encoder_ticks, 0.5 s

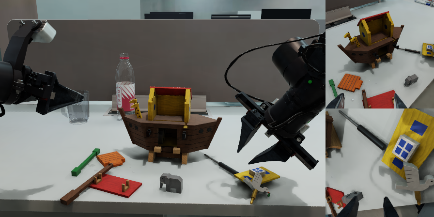R joints 18 75 40 -21 -16 60, 290 -158 80, 41 44 -80, -47 -65 -59, 26. L joints -15 38 23 -4 25 11, 254 162 199, 71 -63 -32, -66 -75 -2, 50. Camera -223 -18 306, 96 4 -26, 4 -100 0
2257,2897,2504,1815,1865,2726,26,1878,2475,2312,1998,2331,2171,50

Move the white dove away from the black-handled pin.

2330,2824,2382,1851,2015,2591,24,1878,2475,2312,1998,2331,2171,50
